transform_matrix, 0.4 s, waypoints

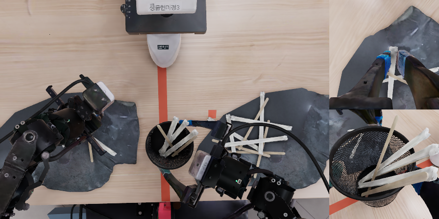R 234 -21 128, 41 82 -40, 89 -45 0, 87. L 307 137 63, 22 -28 -93, -78 -62 0, 8. Camera 299 -10 706, 1 0 -100, -4 -100 0
right matrix: 0.182 0.894 0.410 0.234 0.358 -0.448 0.819 -0.021 0.916 -0.002 -0.401 0.128; gripper: 0.087
left matrix: 0.578 -0.785 0.224 0.307 -0.733 -0.620 -0.280 0.137 0.359 -0.002 -0.933 0.063; gripper: 0.008

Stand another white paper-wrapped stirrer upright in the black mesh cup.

right matrix: 0.181 0.894 0.411 0.234 0.358 -0.449 0.819 -0.021 0.916 -0.001 -0.401 0.128; gripper: 0.046
left matrix: 0.484 -0.788 0.380 0.319 -0.616 -0.615 -0.492 0.118 0.621 0.004 -0.784 0.101; gripper: 0.000
